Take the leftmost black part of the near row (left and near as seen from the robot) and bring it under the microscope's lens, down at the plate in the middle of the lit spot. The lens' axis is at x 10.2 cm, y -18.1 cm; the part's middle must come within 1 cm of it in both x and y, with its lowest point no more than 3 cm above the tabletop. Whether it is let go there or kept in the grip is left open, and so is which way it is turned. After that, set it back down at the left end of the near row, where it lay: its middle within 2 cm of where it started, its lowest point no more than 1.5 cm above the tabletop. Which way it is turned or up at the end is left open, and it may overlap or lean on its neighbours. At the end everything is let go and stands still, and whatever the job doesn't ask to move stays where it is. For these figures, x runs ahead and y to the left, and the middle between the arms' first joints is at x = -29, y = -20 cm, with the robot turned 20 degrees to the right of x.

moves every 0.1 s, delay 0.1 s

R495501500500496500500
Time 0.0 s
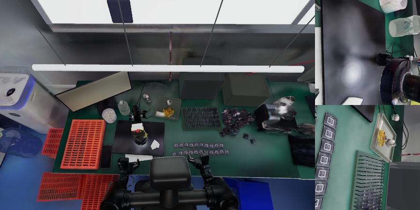C564 R564809309483555582598501520107e582752184 L450816300507561579600501491107e444752178

R490502501500491500500
R485504502500486500492e539500515
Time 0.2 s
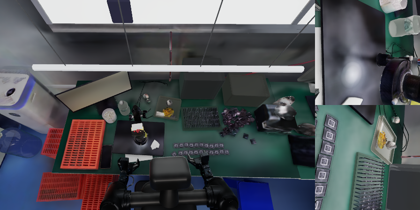C564 R563810309480555581597501524107e584752185 L450816300507561579600501491107e444752178

R482505503501482500492e546501520
R481506502501480499488
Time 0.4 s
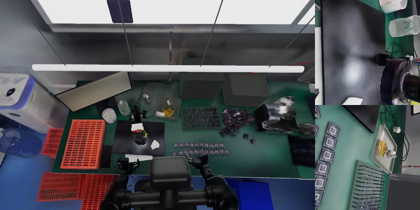C564 R560810310471555578594502534103e591752188 L450816300507561579600501491107e444752178

R481506502500481500493
R482505502501481500491
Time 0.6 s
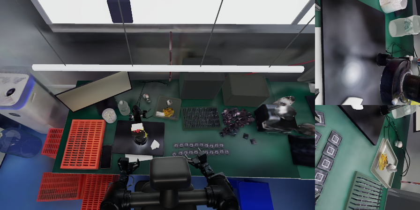C564 R555812309460555573588502547096e598752192 L450816300507561579600501491107e444752178

R483505503501481500494
R484506502501481500491
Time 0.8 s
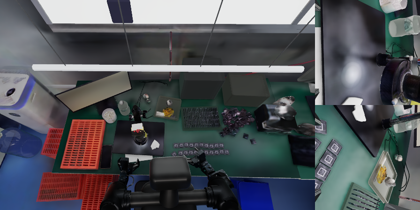C564 R552813310450555567581502559091e603753196 L450816300507561579600501491107e444752178

R484505503501481500493
R485507502501481500490
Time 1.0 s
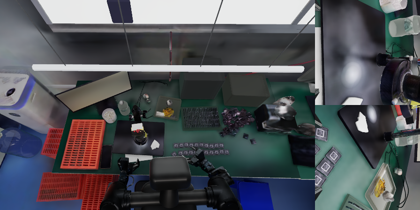C564 R548814309441554560572502569086e608754201 L450816300507561579600501491107e444752178

R485506503501481500493
R487507502501481499491
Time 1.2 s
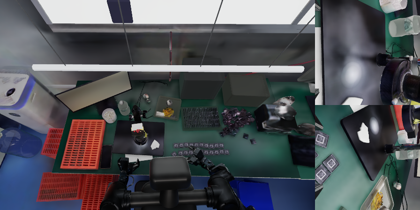C564 R544816309433554551561503579080e611755207 L450816300507561579600501491107e444752178

R487505503501481500494
R488506502501481500491
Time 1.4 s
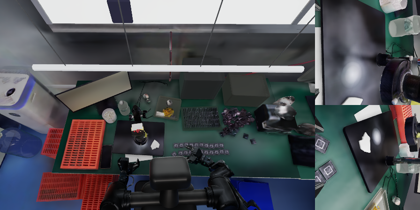C564 R541817309425553538547503588074e615757215 L450816300507561579600501491107e444752178

R488506503502481500493
R489507503501481500491
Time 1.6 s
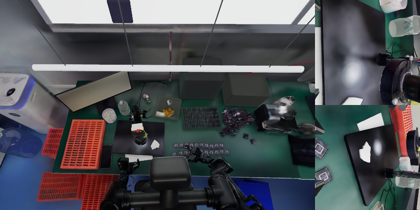C564 R539818309421553530537503593070e616758219 L450816300507561579600501491107e444752178

R490507503501481500494
R490506503502482500491
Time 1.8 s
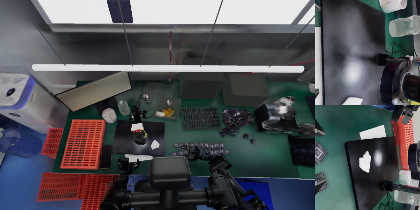C564 R536820308417553518523503597065e617760226 L450816300507561579600501491107e444752178

R490506503502482500493
R491507502501481500492
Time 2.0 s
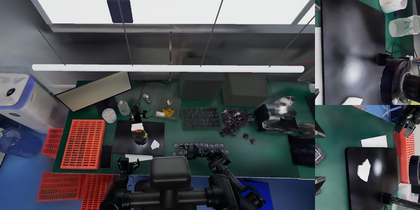C564 R534821308415552507510502599060e616761232 L450816300507561579600501491107e444752178

R491507503501481500495
R491506503501482500500
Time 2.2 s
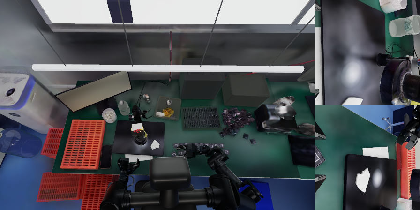C564 R533823307415552495495502600055e615763238 L450816300507561579600501491107e444752178

R491506503501482500500
R492507503502482501500
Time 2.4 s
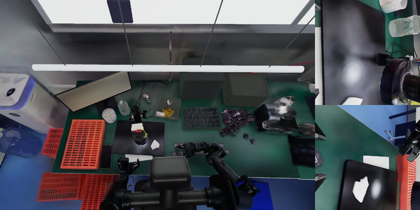C564 R531824306416552483482502598054e613765244 L450816300507561579600501491107e444752178

R492506503502483501500
R495504503501490500500
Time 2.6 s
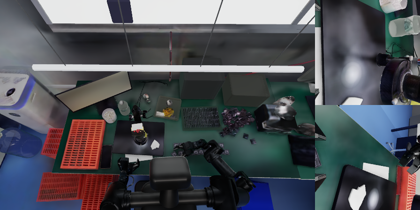C564 R530826306419552473469501595054e610767249 L450816300507561579600501491107e444752178

R495503503501491500500
R497505499500488500500
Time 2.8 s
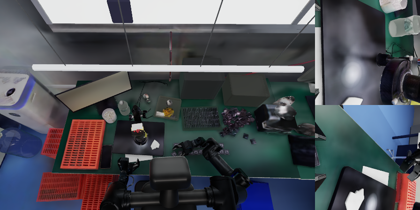C564 R529827306421552467462501592054e608768253 L450816300507561579600501491107e444752178

R495505501500488501500
R495505501501488500500
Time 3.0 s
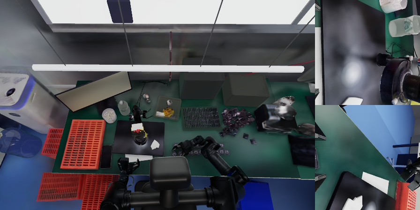C564 R528828305425551458452501588054e604769258 L450816300507561579600501491107e444752178

R495505501501488500500
R496502502501493501500
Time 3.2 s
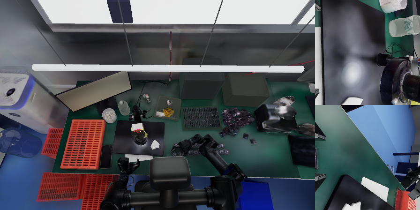C564 R528829305429551452444500583054e602769261 L450816300507561579600501491107e444752178

R498500503
hold
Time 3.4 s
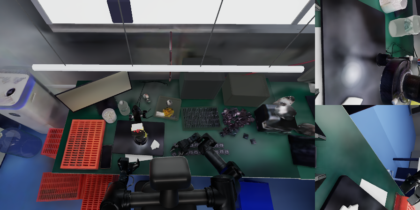C564 R527829305429551451443500582054e600769263 L450816300507561579600501491107e444752178

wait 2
R501503500500499499500
R502506500
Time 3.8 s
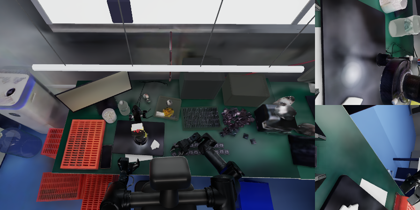C564 R527830305430552451443500582054e600769263 L450816300507561579600501491107e444752178

R502506500
R502506500
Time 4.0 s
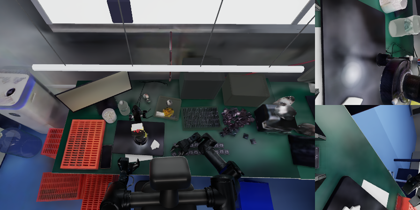C564 R528831305430552451442500582054e600769264 L450816300507561579600501491107e444752178

R501506500
R500506500
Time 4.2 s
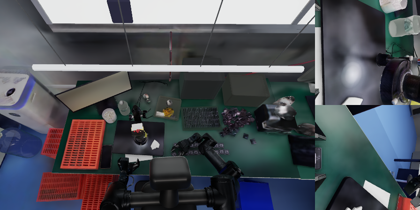C564 R528832305430552450442500582054e599769264 L450816300507561579600501491107e444752178

R499504501e500497507
R499503501e501497508
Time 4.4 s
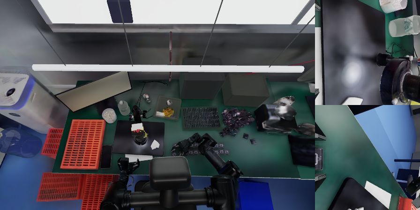C564 R528833305430552450442500582054e599769265 L450816300507561579600501491107e444752178

R502503501
R501504501
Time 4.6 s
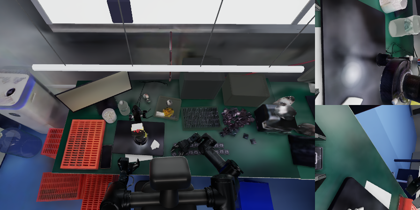C564 R528833305430552450442500581054e599769266 L450816300507561579600501491107e444752178

R500500500
R500500500500500500500
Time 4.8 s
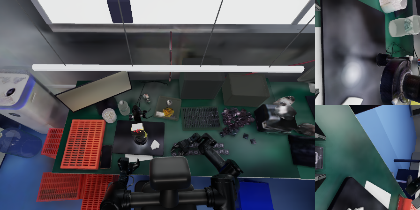C564 R528833306430552450442500581054e599769266 L450816300507561579600501491107e444752178

hold
hold
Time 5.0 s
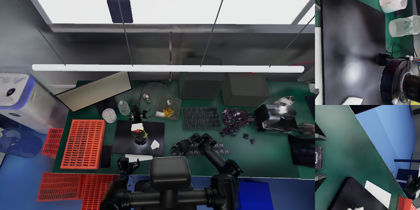C564 R528833306430552450442499581054e599769266 L450816300507561579600501491107e444752178

R500500500500500500475
R500499500500500500475
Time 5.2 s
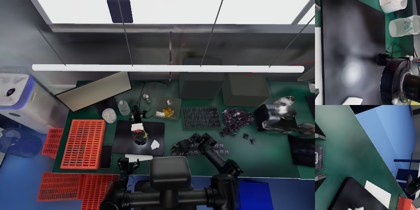C564 R528833306430551450442499581050e599769266 L450816300507561579600501491107e444752178

R500500500500500500483
R500500500500500500491
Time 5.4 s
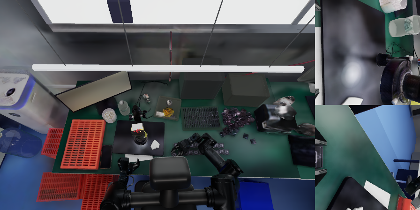C564 R528833306430551450441499581038e599769266 L450816300507561579600501491107e444752178

R500500500500500500491
R500500500500500500491
R497490501500502500490
R494480502
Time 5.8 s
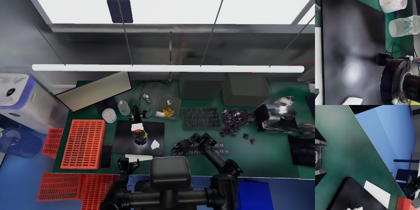C564 R528833306430551450442500581038e600769266 L450816300507561579600501491107e444752178

R489478504500510500490
R484481506500517500490
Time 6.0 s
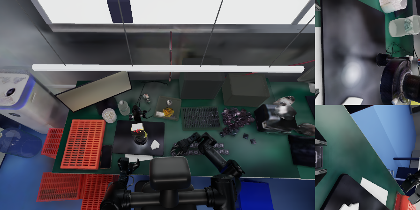C564 R526829307428552454446500584038e602768264 L450816300507561579600501491107e444752178

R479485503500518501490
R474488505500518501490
